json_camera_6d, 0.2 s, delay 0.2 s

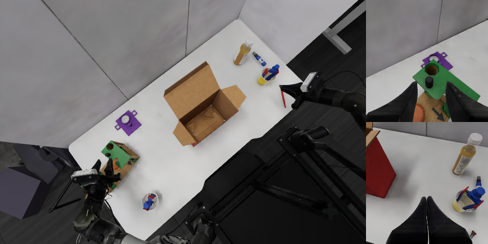R 406 -134 729, -62 -33 72, 60 -79 15, 0. L -298 154 694, -10 -66 75, 99 -12 2, 37. Camera 948, 1 -20 -98
{"right": {"position": [0.406, -0.134, 0.729], "rotation": [-0.514, -0.520, -0.682, 0.595, -0.789, 0.153], "gripper": 0.000}, "left": {"position": [-0.298, 0.154, 0.694], "rotation": [-0.076, -0.745, -0.663, 0.992, -0.123, 0.025], "gripper": 0.037}}

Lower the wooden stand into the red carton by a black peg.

{"right": {"position": [0.406, -0.134, 0.729], "rotation": [-0.515, -0.520, -0.682, 0.595, -0.789, 0.153], "gripper": 0.000}, "left": {"position": [-0.303, 0.143, 0.720], "rotation": [-0.083, -0.751, -0.655, 0.992, -0.124, 0.016], "gripper": 0.036}}
